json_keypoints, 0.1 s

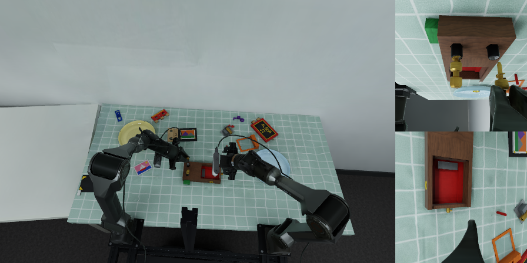R 268 -82 156, 44 27 -86, 89 1 46, 58. L 290 81 94, 1 -70 -72, 100 -1 2, 13. Camera -141 30 1025, 53 1 -85, 6 -100 3
{"right": {"points": [214.5, -114.1, 259.0, 232.9, -82.5, 138.2, 302.5, -82.0, 174.4]}, "left": {"points": [289.1, 164.9, 180.3, 306.0, 81.0, 94.6, 273.4, 81.3, 94.0]}}

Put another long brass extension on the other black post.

{"right": {"points": [214.4, -114.3, 258.9, 232.5, -82.7, 137.9, 302.7, -82.1, 174.4]}, "left": {"points": [288.4, 163.7, 179.0, 298.1, 79.1, 93.9, 278.1, 79.5, 93.6]}}
